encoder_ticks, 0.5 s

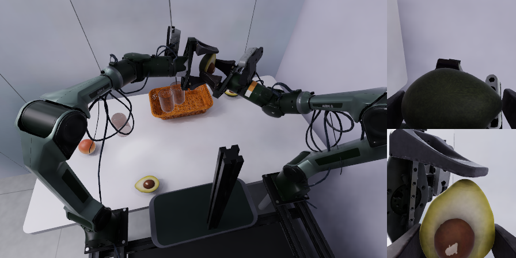R joints 23 72 -27 -28 -52 18, 304 -94 358, 71 69 14, 69 -72 4, 64. L joints -31 99 -80 -87 50 11, 303 -92 369, 8 -98 -18, 2 -18 98, 95. Camera -202 70 727, 60 -13 -79, -22 -98 0
2312,2863,1737,1728,1455,2251,64,1690,3170,1141,1062,2617,2175,95

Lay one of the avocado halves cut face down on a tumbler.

2312,2863,1736,1731,1455,2249,58,1689,3175,1137,1061,2613,2172,84
